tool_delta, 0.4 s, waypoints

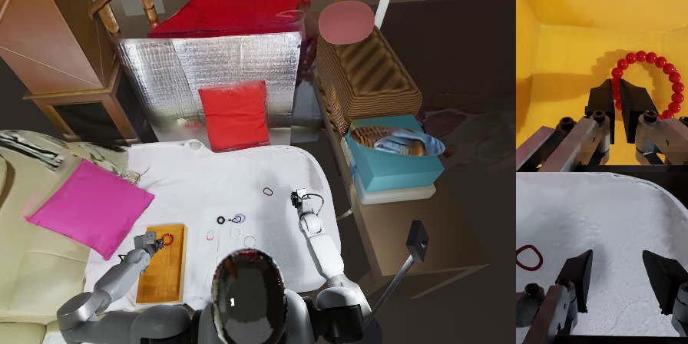R 174 1305 772, -8 50 86, 100 0 10, 44. L -541 1411 553, 2 78 63, 99 -10 9, 9. Camera 1433, -2 82 57, 100 3 0

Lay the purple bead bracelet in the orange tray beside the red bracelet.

R500500500501500500501 L498499501500501500510
